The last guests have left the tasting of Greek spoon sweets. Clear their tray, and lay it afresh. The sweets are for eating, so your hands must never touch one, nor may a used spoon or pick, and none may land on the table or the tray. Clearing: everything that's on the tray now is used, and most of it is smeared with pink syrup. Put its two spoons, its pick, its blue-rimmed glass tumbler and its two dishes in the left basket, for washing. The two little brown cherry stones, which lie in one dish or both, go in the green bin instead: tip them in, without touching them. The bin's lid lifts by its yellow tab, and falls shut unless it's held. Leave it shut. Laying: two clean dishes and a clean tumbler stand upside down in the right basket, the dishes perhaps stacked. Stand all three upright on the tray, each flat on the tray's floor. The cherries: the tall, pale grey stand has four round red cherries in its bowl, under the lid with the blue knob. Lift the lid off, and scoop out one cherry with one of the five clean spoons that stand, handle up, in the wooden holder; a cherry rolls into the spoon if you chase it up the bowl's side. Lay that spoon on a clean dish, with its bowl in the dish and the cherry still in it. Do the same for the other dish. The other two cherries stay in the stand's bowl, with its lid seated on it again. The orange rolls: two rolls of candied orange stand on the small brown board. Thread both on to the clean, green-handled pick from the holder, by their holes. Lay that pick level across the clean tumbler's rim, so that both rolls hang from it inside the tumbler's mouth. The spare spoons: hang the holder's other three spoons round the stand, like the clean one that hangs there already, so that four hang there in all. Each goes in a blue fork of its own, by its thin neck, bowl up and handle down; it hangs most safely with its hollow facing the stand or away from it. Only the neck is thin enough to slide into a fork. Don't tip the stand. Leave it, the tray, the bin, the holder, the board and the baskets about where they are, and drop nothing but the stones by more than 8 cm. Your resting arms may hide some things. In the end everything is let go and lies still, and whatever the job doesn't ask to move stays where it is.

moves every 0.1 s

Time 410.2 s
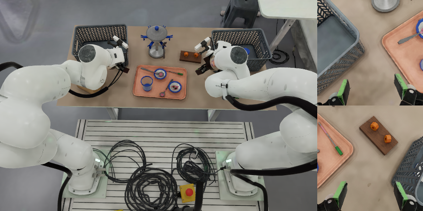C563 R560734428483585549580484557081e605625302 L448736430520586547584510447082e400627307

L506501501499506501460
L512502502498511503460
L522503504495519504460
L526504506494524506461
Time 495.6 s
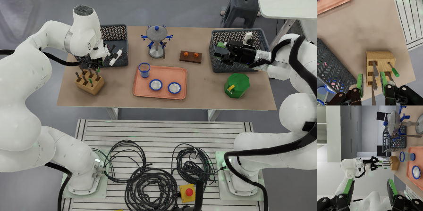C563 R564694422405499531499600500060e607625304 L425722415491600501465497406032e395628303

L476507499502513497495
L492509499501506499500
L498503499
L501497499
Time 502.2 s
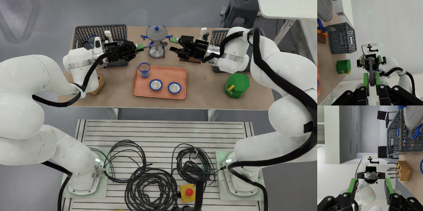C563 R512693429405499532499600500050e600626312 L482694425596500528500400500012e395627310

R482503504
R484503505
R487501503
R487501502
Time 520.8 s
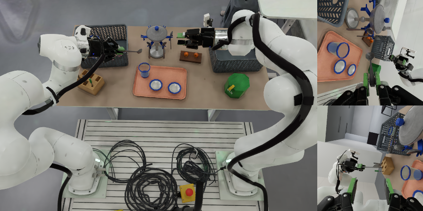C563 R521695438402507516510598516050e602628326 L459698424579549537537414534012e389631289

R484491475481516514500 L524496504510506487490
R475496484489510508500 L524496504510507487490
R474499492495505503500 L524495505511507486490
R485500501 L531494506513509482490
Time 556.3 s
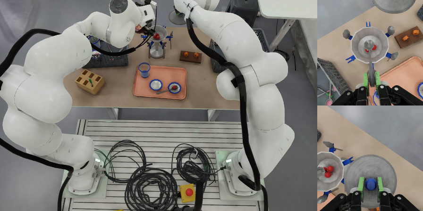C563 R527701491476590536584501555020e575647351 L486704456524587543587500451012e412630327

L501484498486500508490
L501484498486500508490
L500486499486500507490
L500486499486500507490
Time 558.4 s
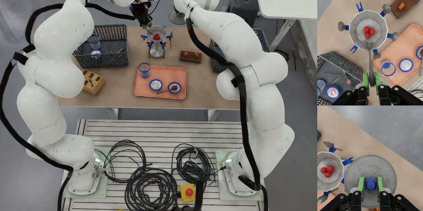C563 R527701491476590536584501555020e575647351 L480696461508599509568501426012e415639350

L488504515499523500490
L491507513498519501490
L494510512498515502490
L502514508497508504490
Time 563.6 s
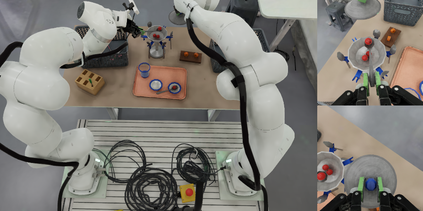C563 R527701491476590536584501555020e575647351 L479707462565568534545500411012e408630332

L496488456499503501490
L496504454499503501490
L496512455500503502490
L496522458500503502490
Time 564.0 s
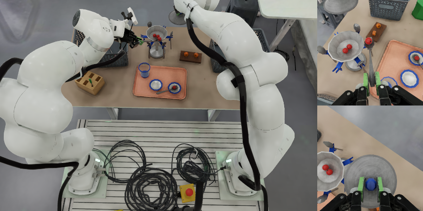C563 R527701491476590536584501555020e575647351 L478709444565570530541500409012e413628315

L497525459500503501490
L497526462500503501490
L496526462
L496526462500502501490
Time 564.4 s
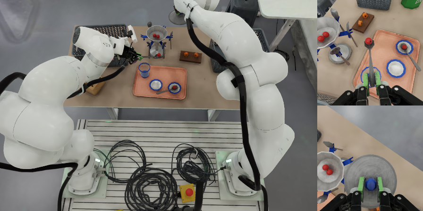C563 R527701491476590536584501555020e575647351 L477719430565571527538500407012e415628305

L497527462500503501490
L497527463500503502490
L497527463500502501490
L496526467501502501490
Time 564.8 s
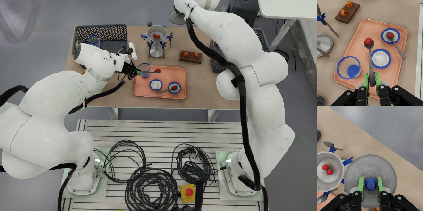C563 R527701491476590536584501555020e575647351 L476730415564573523533500406012e416629296

L496527471
L497524482500501501490
L498523489
L499513498
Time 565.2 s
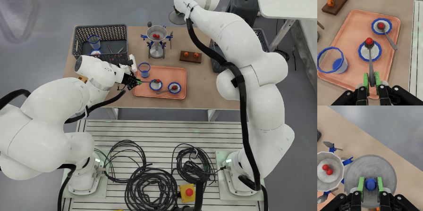C563 R527701491476590536584501555020e575647351 L475740406564574521531500405012e415629295

L499506500
hold
hold
hold
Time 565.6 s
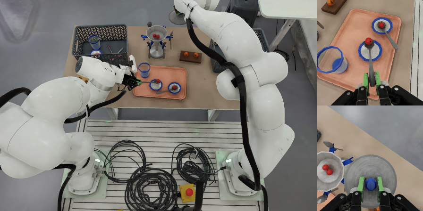C563 R527701491476590536584501555020e575647351 L475741406564574521531500405012e415629296

hold
hold
hold
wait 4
R489502495 L499507500501500499490
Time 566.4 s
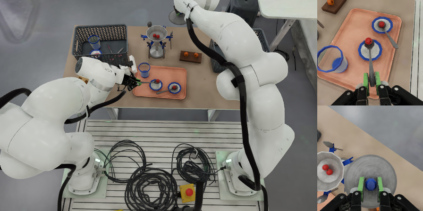C563 R527701491476590536584501555020e575647351 L475741406564573522531501405012e415629296

R479503489501501500490 L498515499
R463506481501503499490 L498518499501500498490
R457508477501503499490 L500513501501500497490
R454509476500503500490 L500508501501500497490
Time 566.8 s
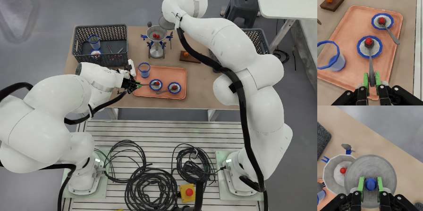C563 R511703483477590537585500552020e571646347 L474747405566571523532501405012e415628301

R455508477500503500490 L499510501501500497490
R465510482500503500490 L499510501
R471511487 L500509501501500497490
R487516496 L500505501
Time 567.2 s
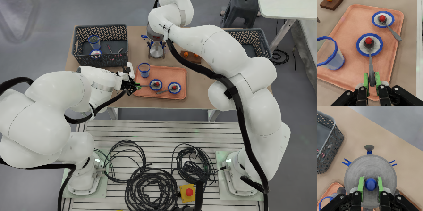C563 R497707476478590537587501550020e566647344 L474750405568569524532501405012e414628305

R496520499
R501517501 L500501500499501500514
R500511501 L500501500499501500514
R499506500 L500501500499500500514
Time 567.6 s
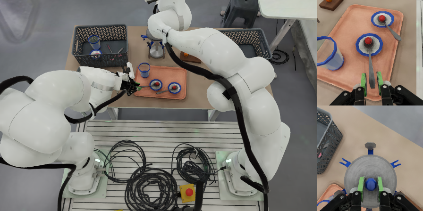C563 R497713476478590538587500549020e565648345 L474751405569568523531501405023e414628306

R499507500 L500500501500500500506
R499505501
R500502501
R500502500500500500520
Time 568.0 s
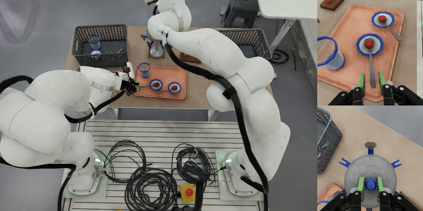C563 R497714476478590538587500549020e565648345 L474750406569568524531501405026e414628306

R500502500500500500520
R500502500500500500520
R499501501501500500513
hold
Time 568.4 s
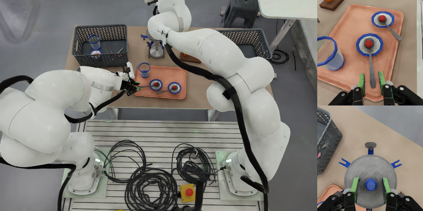C563 R496714476478590538587500549040e565648344 L474751405569568523531501405026e414628306

hold
hold
hold
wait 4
R502488497 L495488498
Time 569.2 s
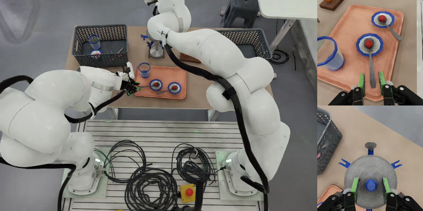C563 R496715476478590539587500549040e565648344 L474751405569568523531501405026e414628306

R505475494 L489476496499500501500
R525468485 L484475494494502505500
R544472480 L482485494489503509500
R559481476 L482490499487503510500
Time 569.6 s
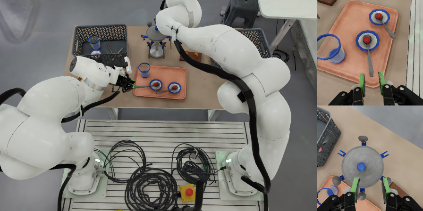C563 R508703471478590538587500549040e574639337 L468743404563576515529495405026e414629296

R560483476 L481488501488503509500
R560485475 L482490497488504511500
R560484476 L482491498487504512500
R560484476 L483492499486504512500
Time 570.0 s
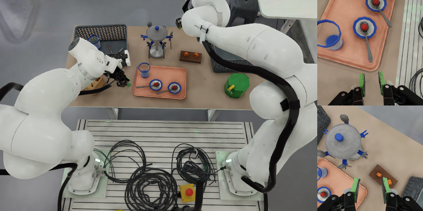C563 R533695461478590539587500549040e594629326 L460739403550586498526482405026e415629298

R559484476 L483493500486504511500
R560484476 L474490500483504517500
R560484476 L466486499479506524500
R560483476 L461481500481506530504
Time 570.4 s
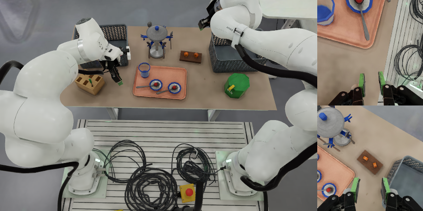C563 R558688452478589539587500549040e614626314 L448734403523593473527467410026e414628309

R559484476 L462482502485506531500
R559483476 L462483499493506533500
R559483476 L463483499498506534500
R556484477 L465484500504506534500
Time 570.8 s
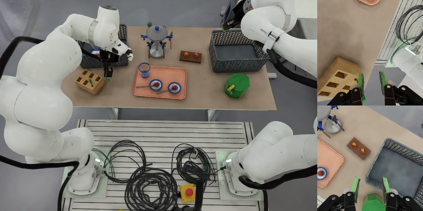C563 R583681443478589539587501549040e629629302 L432727403475591466535475409030e412628318

R552485479 L467485499506507533500
R538490485 L467487500507507532500
R526493489 L465488499507506532500
R510497495 L472499498505505524500
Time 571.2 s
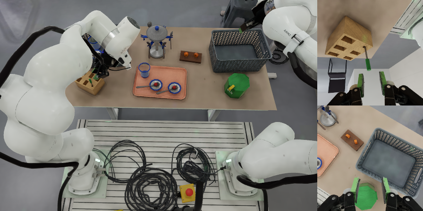C563 R597677437477589539587501549040e635631294 L418722404435573479531501405030e414628318

R504499498 L479508498503504516500
L488508499502501507500
L496502500
L501498499
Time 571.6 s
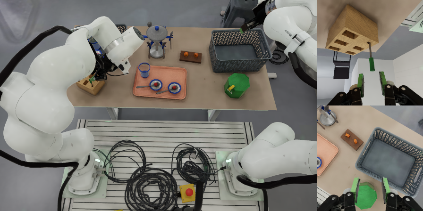C563 R597678437478589539587501549040e635631294 L414724404427567483528507404030e415628319

L500498498
L500500497
L500500499
hold
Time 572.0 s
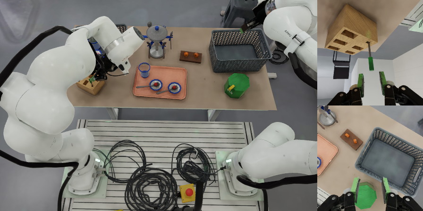C563 R597677437478589539587500549040e635631293 L414724403427566483529506404030e415628319

hold
hold
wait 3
L497509499
L494517498
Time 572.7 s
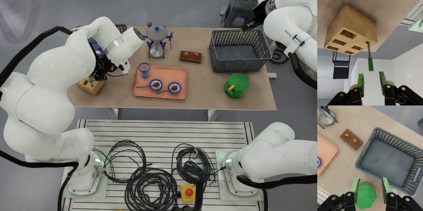C563 R597677437478590539587500549040e635631293 L414726403427566482529506404030e415628319

L492523498
L492520500
L495510502500500500470
L498503502500500500470
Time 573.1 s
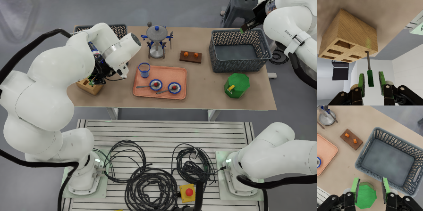C563 R597677437478590539587500549040e635631293 L411732402427566482529506404028e414629320

L500500502500500500473
L500500501500500500482
L500500501500500500490
L500500501500500500491
L501487500500500500491
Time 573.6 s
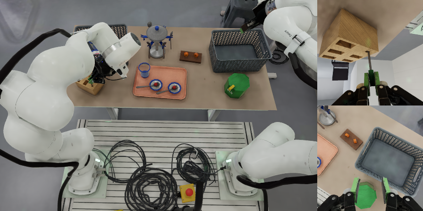C563 R597677437478590539587500549040e635631293 L411732402428567482529506404010e414628320

L502475500
L503458498
L504453497
L520458501504496497491
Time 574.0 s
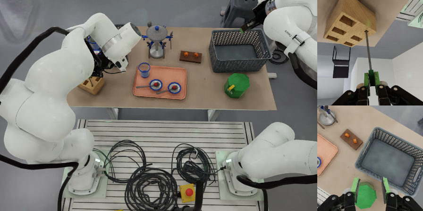C563 R597677437478590539587500549040e635631293 L413716402428567482530507405010e416628313

L536465505509493493491
L554478509513489490491
L561486510515487489491
L566497512516486487491
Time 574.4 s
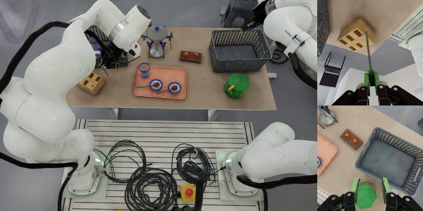C563 R597677437478590539587500549040e635631293 L435707406441580487546520414010e416628314

L565502513517485487491
L564509513517486487491
L564516511516486488491
L562522512516486488491
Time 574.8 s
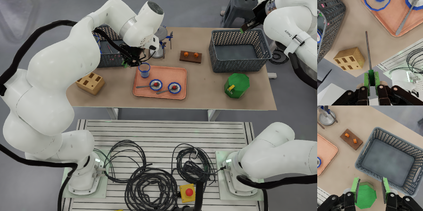C563 R597677437478590539587500549040e635631293 L459710411457590496565528430010e416629320

L561524513517486488491
L561524513517487488491
L560525513517487488491
L560525513517487488491
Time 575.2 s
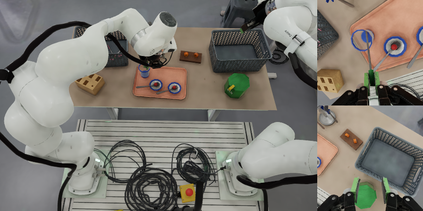C563 R597677437478590539587500549040e635631293 L484719415474596511583529452010e416630327

L560525514517487488491
L561524513517486489491
L561523515517486489491
L561523516517487488491
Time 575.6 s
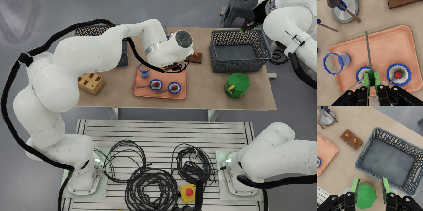C563 R597677437478590539587500549040e635631293 L513731421487594533596520479010e421636342

L561523515518487488491
L559522515518486488491
L560522515517486489491
L547523516513490491491
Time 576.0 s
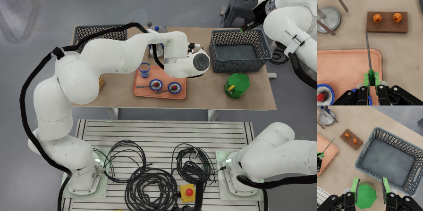C563 R597677437478590539587500549040e635631293 L537741425494585552600506501010e433646352

L534523516510493494491
L517521515506496496491
L511520513504498497491
L504512507
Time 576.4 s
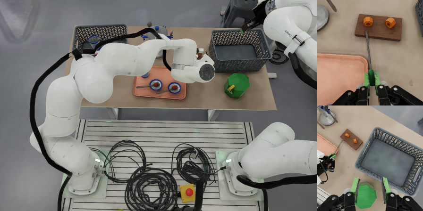C563 R597677437478590539587500549040e635631293 L543751430495581558600501507010e441654356

L502502503
L501496500
L500497499
hold
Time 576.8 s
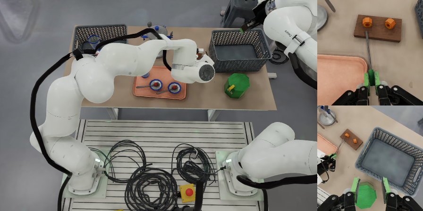C563 R597677437478590539587500549040e635631293 L544751431496581559600500507010e441654357

hold
hold
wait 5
L497502503500503500491
L494503506500507500491
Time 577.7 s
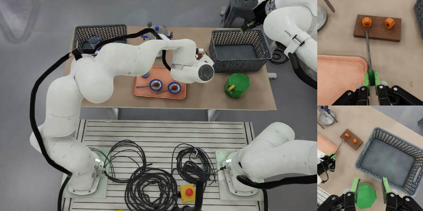C563 R597677437478590539587500549040e635631293 L543751431497581559600500504010e440654357

L492503509500509499491
L491503509500509498491
L495502508500506499491
L497503507500504500491
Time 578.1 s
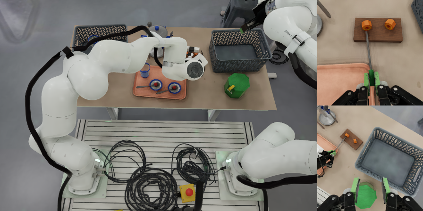C563 R597677437478590539587500549040e635631293 L540752435505581558600499494010e436652358

L501501508
L502502508
L502502511
L502502512
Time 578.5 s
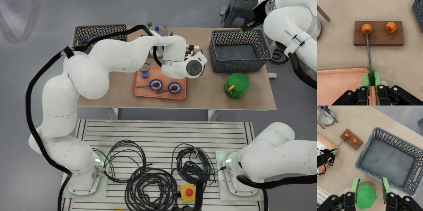C563 R597677437478590539587500549040e635631293 L540752438505581558600499493010e436653359

L502502512
L502502512
L502502508
L502501504
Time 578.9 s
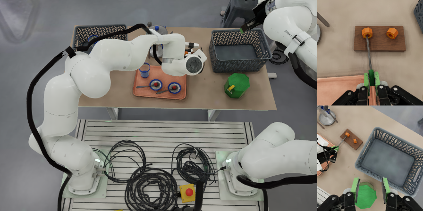C563 R597677437478590539587500549040e635631293 L540753441505581558600499493010e436655360

hold
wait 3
L501502507
L501503513
L501503517
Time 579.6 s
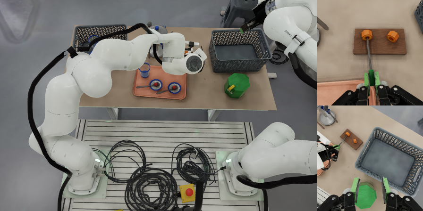C563 R597677437478590539587500549040e635631293 L541754445505581558600499493010e437656362

L501503516
L502503514
L502503515
L502503515
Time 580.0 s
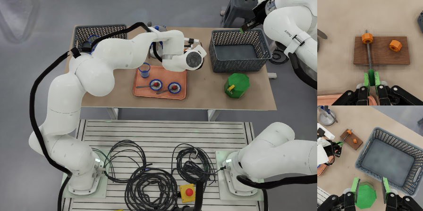C563 R597677437478590539587500549040e635631293 L541754451505581558600499493010e438660364

L502503515
L501493508
L501482501
L496477494500507500491
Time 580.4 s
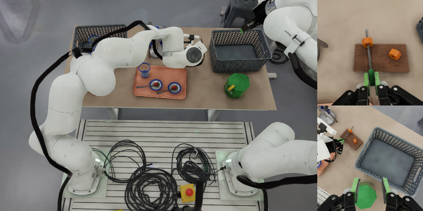C563 R597677437478590539587500549040e635631293 L542750454506581559600499491010e437660365

L491481489500514500491
L484492484499522499491
L481495483499527499491
L481494480499530499491
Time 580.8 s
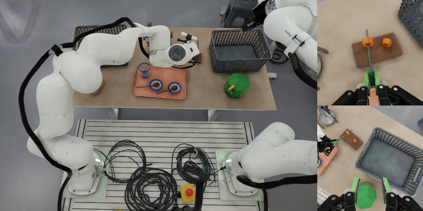C563 R597677437478590539587500549040e635631293 L538746449522581555593499464010e428652362

L481494480500530500491
L484499482499528500491
L487505483499526500491
L495514491498517499491
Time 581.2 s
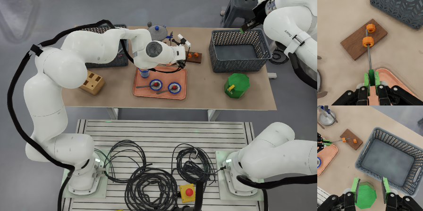C563 R597677437478590539587500549040e635631293 L531746442542581541570500429010e416648363

L501519498499509499491
L505513500500504500491
L504502500
L499496502
